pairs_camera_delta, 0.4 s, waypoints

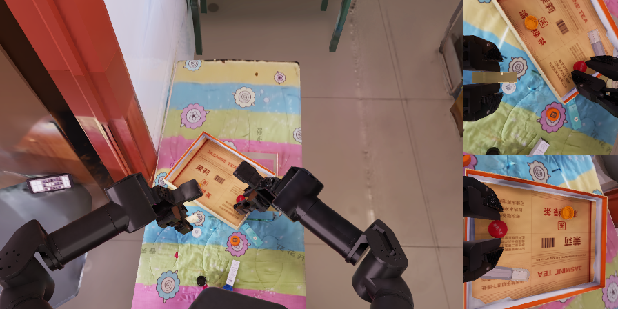R 34 147 1323, -42 17 89, 54 -74 40, 29. L -138 200 1240, 31 34 89, 35 82 -44, 17. Camera 1267, 0 -48 -88

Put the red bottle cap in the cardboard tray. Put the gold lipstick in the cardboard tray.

R: position x=+1 y=+3 z=+11 rotation rx=-0.2 ry=+0.0 rz=+0.2 grip=-29 | L: position x=+47 y=-65 z=+26 rotation rx=+0.1 ry=-9.6 rz=-18.9 grip=-17
